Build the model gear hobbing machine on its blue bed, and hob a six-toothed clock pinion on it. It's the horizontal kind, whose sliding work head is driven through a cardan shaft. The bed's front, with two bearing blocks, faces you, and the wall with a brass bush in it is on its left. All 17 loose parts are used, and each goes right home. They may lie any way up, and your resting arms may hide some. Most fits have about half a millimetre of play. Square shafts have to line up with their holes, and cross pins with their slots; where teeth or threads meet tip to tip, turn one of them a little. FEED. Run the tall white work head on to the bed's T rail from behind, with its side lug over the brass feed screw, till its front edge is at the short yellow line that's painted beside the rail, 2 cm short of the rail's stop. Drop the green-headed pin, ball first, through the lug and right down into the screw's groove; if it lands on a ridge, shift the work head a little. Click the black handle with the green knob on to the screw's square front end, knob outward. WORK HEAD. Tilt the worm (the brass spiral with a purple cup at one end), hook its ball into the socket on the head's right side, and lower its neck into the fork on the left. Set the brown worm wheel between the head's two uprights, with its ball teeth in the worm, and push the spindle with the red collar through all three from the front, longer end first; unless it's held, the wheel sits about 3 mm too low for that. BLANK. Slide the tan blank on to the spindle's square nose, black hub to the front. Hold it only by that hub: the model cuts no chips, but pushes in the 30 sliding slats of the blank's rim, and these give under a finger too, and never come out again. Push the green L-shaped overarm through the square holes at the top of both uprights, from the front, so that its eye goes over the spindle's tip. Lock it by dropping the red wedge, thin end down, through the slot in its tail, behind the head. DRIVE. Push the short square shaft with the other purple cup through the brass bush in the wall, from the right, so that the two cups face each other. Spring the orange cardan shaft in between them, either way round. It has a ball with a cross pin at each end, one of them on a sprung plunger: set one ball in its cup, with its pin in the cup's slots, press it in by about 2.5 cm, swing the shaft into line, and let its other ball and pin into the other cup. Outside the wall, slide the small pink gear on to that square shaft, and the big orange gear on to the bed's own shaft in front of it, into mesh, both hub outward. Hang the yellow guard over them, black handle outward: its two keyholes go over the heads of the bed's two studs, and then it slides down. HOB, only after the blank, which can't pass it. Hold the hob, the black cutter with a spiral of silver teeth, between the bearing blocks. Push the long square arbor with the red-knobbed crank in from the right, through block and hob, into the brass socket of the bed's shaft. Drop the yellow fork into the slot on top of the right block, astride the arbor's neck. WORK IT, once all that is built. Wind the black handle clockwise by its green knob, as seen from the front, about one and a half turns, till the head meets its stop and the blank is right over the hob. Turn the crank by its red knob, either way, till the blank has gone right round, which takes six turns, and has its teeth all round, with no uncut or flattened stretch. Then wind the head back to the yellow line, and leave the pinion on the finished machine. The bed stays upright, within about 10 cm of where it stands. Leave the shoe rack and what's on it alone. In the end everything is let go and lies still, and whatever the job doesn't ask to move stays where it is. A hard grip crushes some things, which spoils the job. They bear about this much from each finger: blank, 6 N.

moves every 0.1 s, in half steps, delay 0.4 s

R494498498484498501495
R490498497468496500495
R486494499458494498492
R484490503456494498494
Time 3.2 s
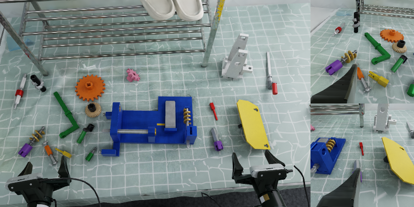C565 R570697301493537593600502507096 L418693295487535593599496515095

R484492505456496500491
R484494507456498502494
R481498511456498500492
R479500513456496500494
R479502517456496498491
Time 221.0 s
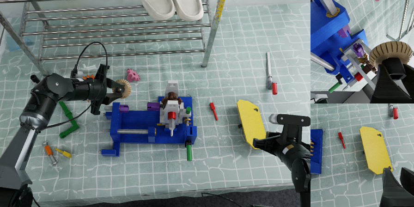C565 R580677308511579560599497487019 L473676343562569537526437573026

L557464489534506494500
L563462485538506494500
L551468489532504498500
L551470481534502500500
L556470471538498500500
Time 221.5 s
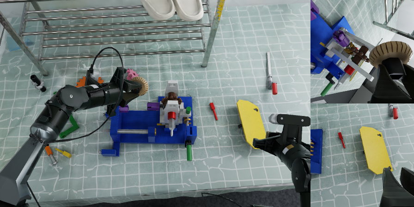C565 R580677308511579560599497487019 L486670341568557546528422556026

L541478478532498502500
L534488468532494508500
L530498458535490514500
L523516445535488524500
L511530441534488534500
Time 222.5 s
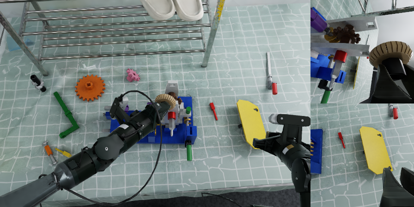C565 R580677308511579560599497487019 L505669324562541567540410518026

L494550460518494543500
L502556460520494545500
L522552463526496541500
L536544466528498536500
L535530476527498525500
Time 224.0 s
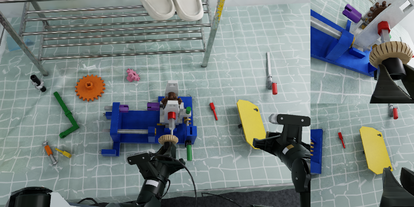C565 R580677308511579560599497487019 L508694304532543585580440501026

L514500501506502500500
L512496503
L512494503
L512494503
L512494503
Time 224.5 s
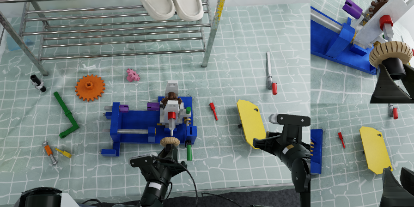C565 R580677308511579560599497487019 L509697304532542585580441499026

L510494503
L506496500
hold
hold
hold
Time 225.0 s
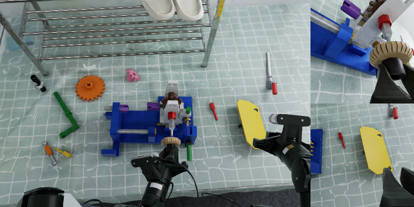C565 R580677308511579560599497487019 L510697304532541586581441498026

hold
L502498506
L503496512500502502500
L503498518
L503502520
L501504522
L503504522
L503504522
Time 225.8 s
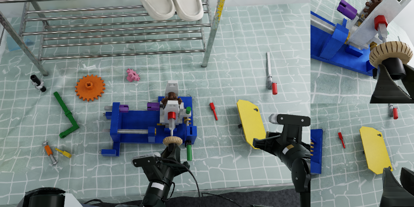C565 R580677308511579560599497487019 L511696304533539586580441496026

L503504522
L501506514
L501506514
L501506514
L503506512
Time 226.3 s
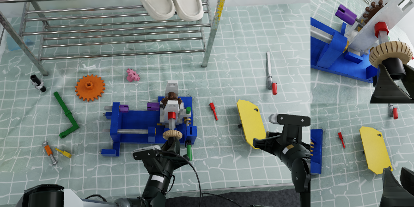C565 R580677308511579560599497487019 L511695309532539586580440497026

L502504508
L502504506
L502504506
L502504508
L500502506500500502500
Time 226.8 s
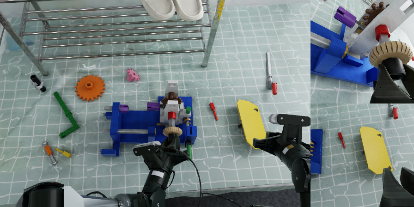C565 R580677308511579560599497487019 L511695312533539586580441497026

L498502504
L498500504
L498500504
L498502504
L498500504
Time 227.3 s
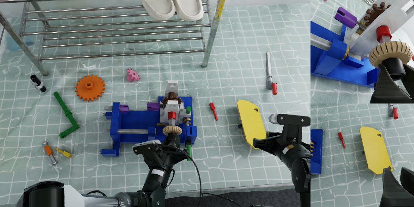C565 R580677308511579560599497487019 L511696313532539586581441497026

L498500504
hold
L500500506
L501500510
L501500512
L501500510
L501500512
L501498516
L501500514
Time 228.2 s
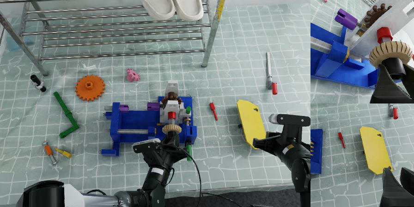C565 R580677308511579560599497487019 L511696314532539586581441497026

L501500514
L501500516
L501500514
L501500514
L501500516
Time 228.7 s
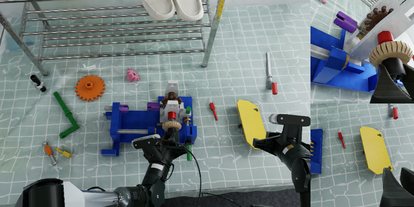C565 R580677308511579560599497487019 L511696316532540586581441497026

L501500514
L501500512
L501500510
L497496510502496498500
L493492512504494498500
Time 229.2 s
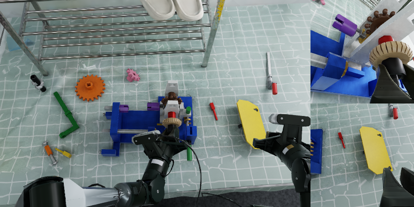C565 R580677308511579560599497487019 L511696319532540586581441496026

L493494512
L493494510
L498496506500498498500
L500498500
L504500496498500500500
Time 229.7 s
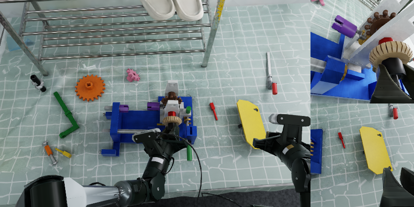C565 R580677308511579560599497487019 L511696321532539586581441496026

L506502492498502500500
L504502494
L502502498
L500500500500500498500
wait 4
L498500500500500500518
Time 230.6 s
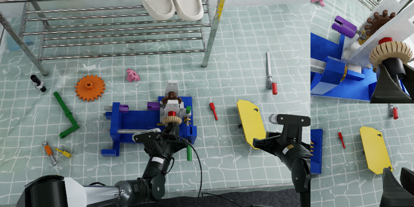C565 R580677308511579560599497487019 L511696321532539586581442496026

L498500504500498500518
L496502504500498500509
L496502502
hold
L496504500
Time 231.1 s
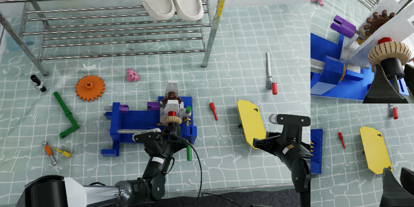C565 R580677308511579560599497487019 L512695321533539586581441496038

L496502502
L496502502
L498502500
hold
hold
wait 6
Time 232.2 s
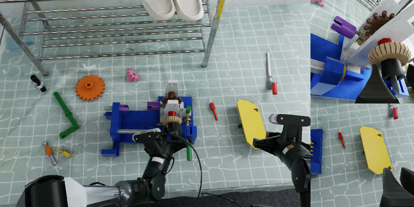C565 R580677308511579560599497487019 L511695321532539586581441496043

L483488479496504498500
L464476460494506496500
L462476458494506496500
L455484486490510491500
L445492513487514489500
L438496529485518487500
L442500541480518491494
L449506547474518497494
